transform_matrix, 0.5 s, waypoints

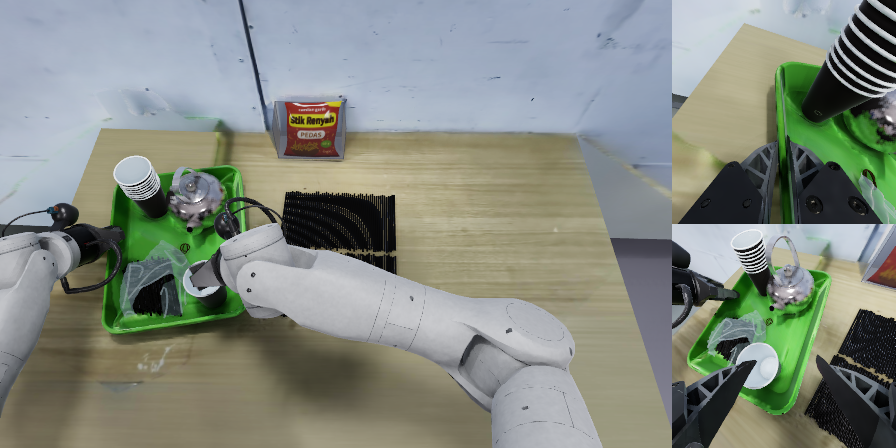R 425 155 132, 42 42 -80, 52 -84 -16, 81. L 526 422 36, 66 -9 -74, 12 -97 23, 10. Camera 98 -47 832, 50 1 -87, 3 -100 0
right matrix: 0.740 0.523 0.423 0.425 0.353 -0.838 0.416 0.155 0.572 -0.159 -0.805 0.132; gripper: 0.081
left matrix: 0.739 0.123 0.662 0.526 0.242 -0.966 -0.090 0.422 0.629 0.227 -0.744 0.036; gripper: 0.010

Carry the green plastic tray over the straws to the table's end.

right matrix: 0.893 0.184 0.412 0.514 0.034 -0.937 0.347 0.138 0.450 -0.296 -0.843 0.100; gripper: 0.030
left matrix: 0.739 0.124 0.663 0.526 0.242 -0.966 -0.089 0.422 0.629 0.227 -0.744 0.036; gripper: 0.000
